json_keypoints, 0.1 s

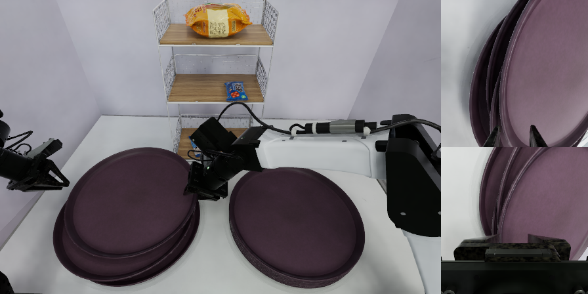R 276 78 105, 12 55 -82, -7 83 55, 37. L 286 424 121, 22 -50 -84, -2 -86 51, 26. Camera -84 5 589, 75 0 -66, 1 -100 1
{"right": {"points": [261.9, 11.1, 204.4, 277.7, 53.7, 89.7, 273.7, 101.5, 121.2]}, "left": {"points": [259.5, 484.3, 221.7, 285.1, 404.1, 133.1, 286.0, 444.1, 109.4]}}

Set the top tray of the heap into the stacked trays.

{"right": {"points": [268.9, 5.9, 213.2, 295.6, 44.7, 99.0, 292.8, 94.1, 130.0]}, "left": {"points": [261.9, 486.5, 223.5, 290.1, 408.1, 133.9, 290.2, 449.5, 110.4]}}
